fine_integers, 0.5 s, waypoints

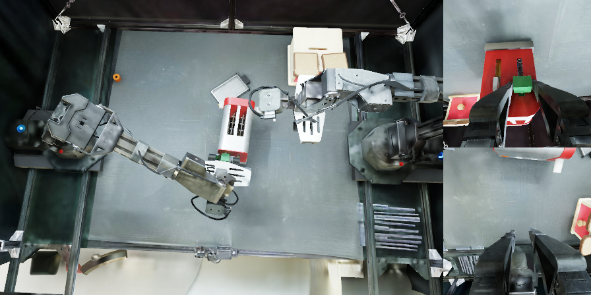R -2 -170 259, 0 9 -100, 100 -1 0, 17. L -56 5 101, 51 -6 -86, 11 99 0, 24. Camera -277 1 1035, 26 2 -97, 4 -100 -1
-200,-16959,25916,-21864,-21688,-924,1684,-5557,523,10082,1488,26041,-406,2412

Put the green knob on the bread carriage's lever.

-197,-16955,25921,-21890,-21665,-908,1610,-6976,526,11688,1514,26085,-473,3433
